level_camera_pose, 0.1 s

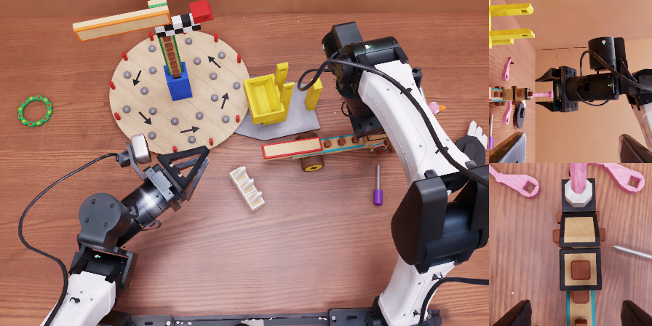R 262 738 348, 44 89 9, 17 2 -98, 51. L -61 653 230, 76 0 65, 5 -100 -6, 54. Camera 895, 1 95 33, 100 -1 0
R566685337544589509517502402051 L485663308576500565505400494054

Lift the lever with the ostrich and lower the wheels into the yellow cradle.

R568686337548587507517499401052 L485665308576502565505400496054
